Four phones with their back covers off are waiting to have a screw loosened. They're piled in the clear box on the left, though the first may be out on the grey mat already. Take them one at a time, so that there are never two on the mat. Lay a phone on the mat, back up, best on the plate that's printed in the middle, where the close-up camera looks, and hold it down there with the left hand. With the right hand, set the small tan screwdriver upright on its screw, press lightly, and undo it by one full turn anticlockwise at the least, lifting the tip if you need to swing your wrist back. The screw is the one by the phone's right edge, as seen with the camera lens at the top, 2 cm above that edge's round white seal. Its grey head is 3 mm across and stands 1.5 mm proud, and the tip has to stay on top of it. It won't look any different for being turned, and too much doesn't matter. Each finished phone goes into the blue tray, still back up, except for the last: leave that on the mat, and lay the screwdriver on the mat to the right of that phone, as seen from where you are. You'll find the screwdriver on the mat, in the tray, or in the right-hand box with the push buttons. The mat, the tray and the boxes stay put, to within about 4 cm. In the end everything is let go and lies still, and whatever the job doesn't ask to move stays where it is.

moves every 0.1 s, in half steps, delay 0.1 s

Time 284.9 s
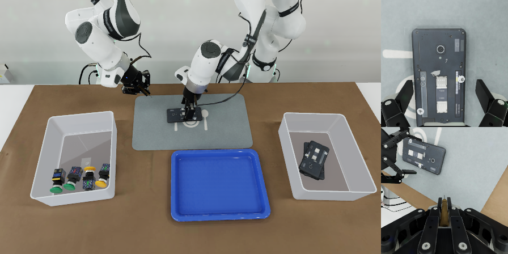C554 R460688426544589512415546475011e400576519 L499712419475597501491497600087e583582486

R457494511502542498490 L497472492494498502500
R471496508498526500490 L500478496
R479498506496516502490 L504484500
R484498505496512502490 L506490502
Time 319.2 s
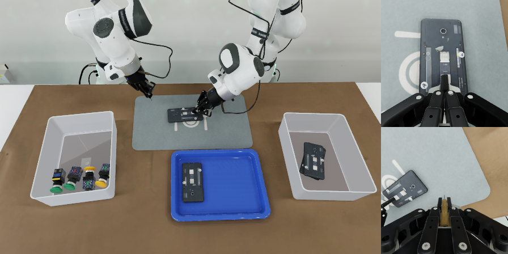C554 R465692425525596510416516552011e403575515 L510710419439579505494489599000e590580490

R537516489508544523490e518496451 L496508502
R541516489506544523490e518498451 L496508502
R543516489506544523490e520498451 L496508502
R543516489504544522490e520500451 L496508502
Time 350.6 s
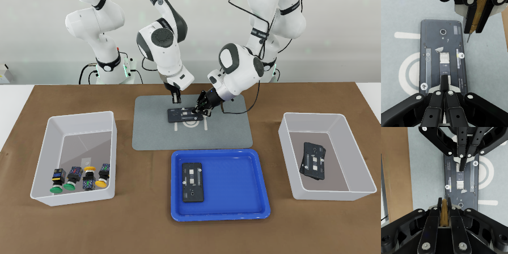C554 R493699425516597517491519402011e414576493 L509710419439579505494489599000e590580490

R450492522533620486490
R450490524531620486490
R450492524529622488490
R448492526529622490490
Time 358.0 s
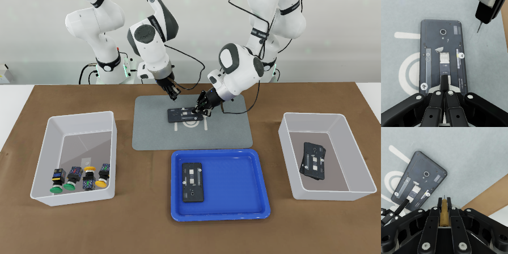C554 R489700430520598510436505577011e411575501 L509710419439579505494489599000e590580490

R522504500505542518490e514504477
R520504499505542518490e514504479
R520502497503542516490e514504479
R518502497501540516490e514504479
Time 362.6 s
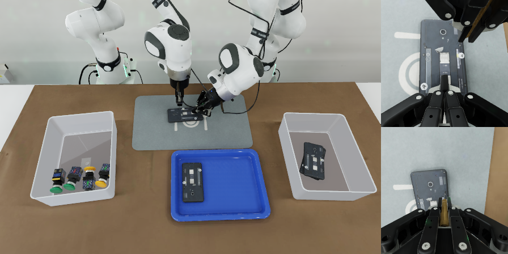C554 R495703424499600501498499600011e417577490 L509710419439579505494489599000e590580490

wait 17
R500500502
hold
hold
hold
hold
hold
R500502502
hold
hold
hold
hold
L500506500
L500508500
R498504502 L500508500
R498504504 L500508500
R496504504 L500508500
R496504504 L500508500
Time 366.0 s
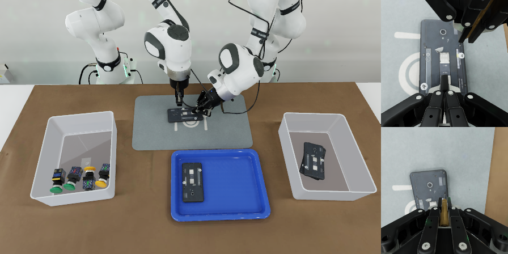C554 R495703424499600500498500600011e417577490 L509710419439579505494489599000e590580490

R496506504 L500508500
R496506506 L500508500
R496506506 L500508500
R496506506 L500508500
R496506506 L500508500
R496506506 L500508500
R496506506 L500508500
R496506506 L500508500
R496506506 L500508500
R496506506 L500508500
R496506506 L500508500
R496506506 L500508500
R496506506 L500508500
R496506506 L500508500
R496506506 L500508500
R493506508502454500490 L500508500
R493506510502408500490 L500508500
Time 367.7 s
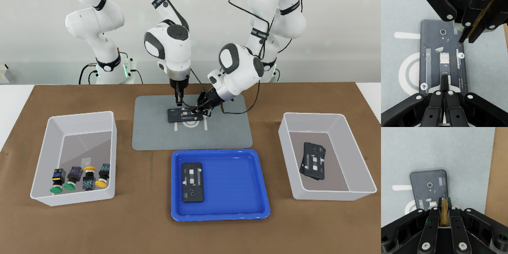C554 R495703424500600500497500600011e417577491 L509710419439579505494489599000e590580490

R491506509502370500490 L500508500
R491506509502358500490 L500508500
R491506509502392500490 L500508500
R491506507502388500490 L500508500
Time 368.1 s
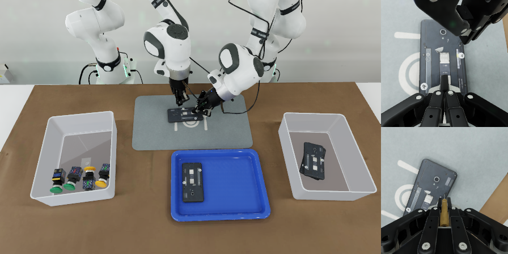C554 R495703425500600499437500578011e417577491 L509710419439579505494489599000e590580490

R491506507502376500490 L500508500
R492506505504356500490 L500508500
R492506503504352500490 L500508500
R496502500504388500490 L500508500
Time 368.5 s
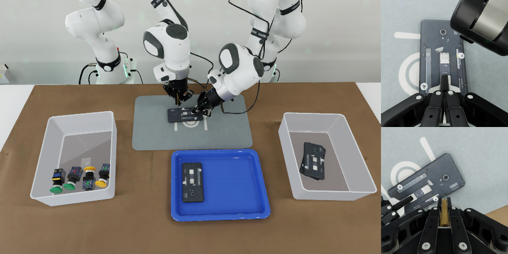C554 R494704426500600500406500533011e416577492 L509710419439579505494489599000e590580490

R498502496504386498490 L500508500
R500500500500500500490 L500508500
R500500500500500500490 L500508500
R507492492498508498490 L500508500
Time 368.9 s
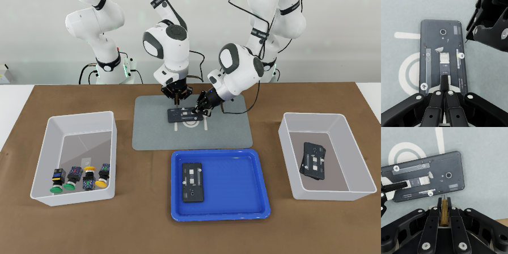C554 R492705428498600501401498511011e416577492 L509710419439579505494489599000e590580490

R509492493 L500508500
R509492493 L500508500
R507490492 L500508500
R505488492 L500508500
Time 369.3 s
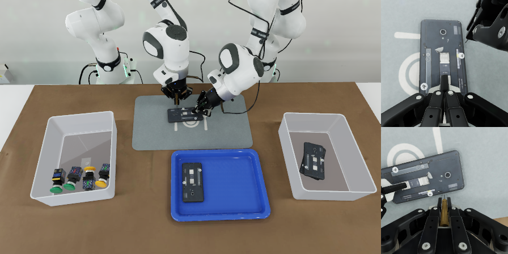C554 R492705428498600501401498513011e416577493 L509710419439579505494489599000e590580490

R505482492 L500508502
R505478492 L500508500
R505472492 L500508500
R505466492 L500508500
R507468490 L500508500
R507470492 L500508500
R507474492 L500508500
R506476494 L500508502
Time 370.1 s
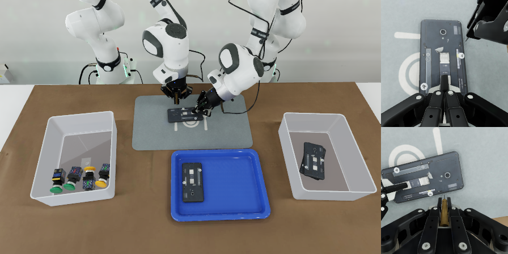C554 R492704428498600500401499513011e416576494 L509710419439579505494489599000e590580490

R506476494 L500508500
R506476494 L500508500
R506478494 L500508500
R506482494 L500508500
R508490495 L500508502
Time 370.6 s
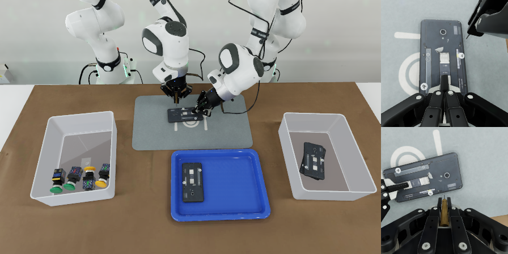C554 R492702427498600499401499513011e415576495 L509710419439579505494489599000e590580490

R506496496 L500508502
R506502498 L500508500
R504504498 L500508500
R502506498 L500508500
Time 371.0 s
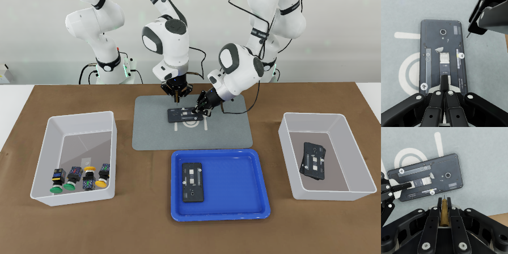C554 R492701427499600499401499514011e415576495 L509710419439579505494489599000e590580490

R502506498 L500508502
R502506498 L500508502
R502506500 L500508500
R502506500 L500508500
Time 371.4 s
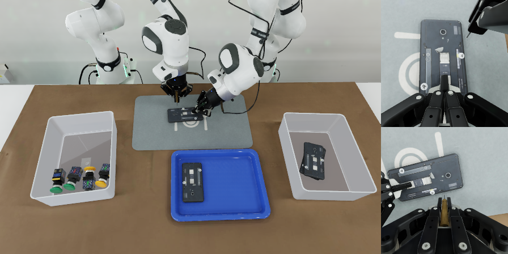C554 R492701427499600500401499513011e415576495 L509710419439579505494489599000e590580490

R502506500 L500508502
R502506498 L500508500
R502504498 L500508502
R504502498 L500508502
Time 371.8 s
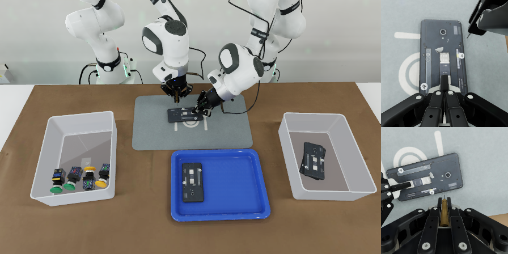C554 R492701427499600500401499513011e415576495 L509710419439579505494489599000e590580490

R502500498 L500508500
R502498498 L500508502
L500508500
L500508500
R502502498 L500506502
R502506500 L500502502
R502504500
R502500500
R502496498
R502492498
R502494500
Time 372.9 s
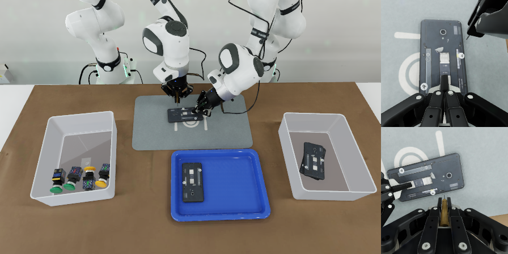C554 R493701427499600500401499513011e415576494 L509710419439579505494489599000e590580490

R500496500
hold
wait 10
R496484504500498496490
R494472506499496492490
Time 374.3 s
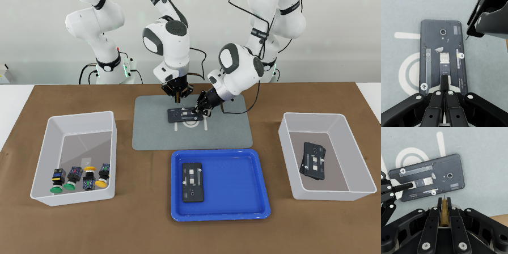C554 R493701427500600500401499513011e415576495 L509710419439579505494489599000e590580490

R479468512498486468490
R471472510497486466490
R451478512494482451490
R445486514491486457490
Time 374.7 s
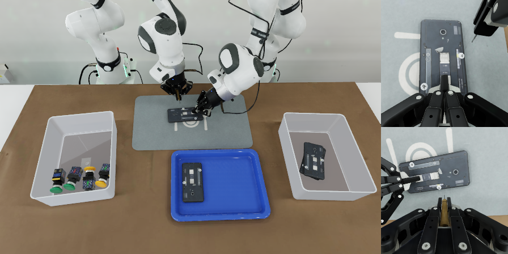C554 R493697428516599504401515506011e411575500 L509710419439579505494489599000e590580490

R442490520490482445490
R440492524489480437490
R448494522490482443490
R450496520489486455490
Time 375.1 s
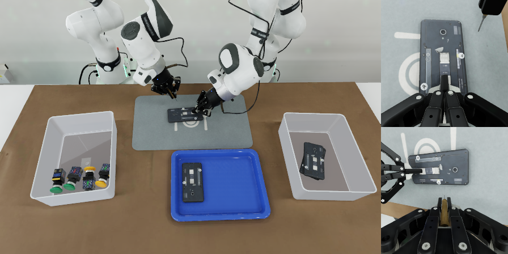C554 R488696430543590506410544496011e404574506 L509710419439579505494489599000e590580490

R465496515492492473490
R479496512493498487490
R491496511494500496490
R495496510
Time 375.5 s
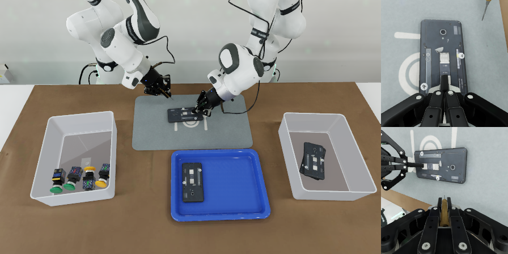C554 R484696431553585507416553492011e399574508 L509710419439579505494489599000e590580490

R491498507
R490500505
R490500505
R492498505
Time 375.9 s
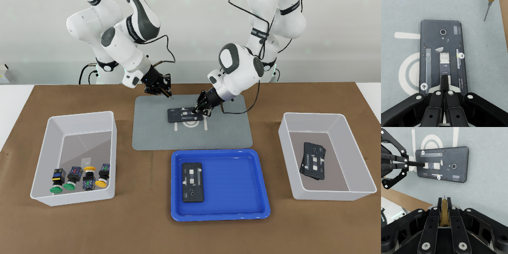C554 R484696431553585505416553492011e398574509 L509710419439579505494489599000e590580490

R494498504
hold
hold
hold
